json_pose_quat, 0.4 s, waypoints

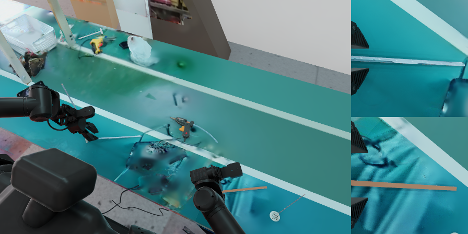R 411 -353 60, 33 -23 -92, -80 -58 -14, 71. L 403 314 60, 27 -16 -95, -82 -55 -14, 31. Camera 10 -326 1036, 55 25 -80, 42 -91 0
{"right": {"position": [0.411, -0.353, 0.060], "rotation": [0.025, 0.865, -0.458, 0.205], "gripper": 0.071}, "left": {"position": [0.403, 0.314, 0.060], "rotation": [0.008, 0.866, -0.474, 0.158], "gripper": 0.031}}

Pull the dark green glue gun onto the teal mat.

{"right": {"position": [0.437, -0.323, 0.089], "rotation": [0.001, 0.914, -0.319, 0.249], "gripper": 0.086}, "left": {"position": [0.391, 0.313, 0.097], "rotation": [0.007, 0.900, -0.397, 0.181], "gripper": 0.032}}
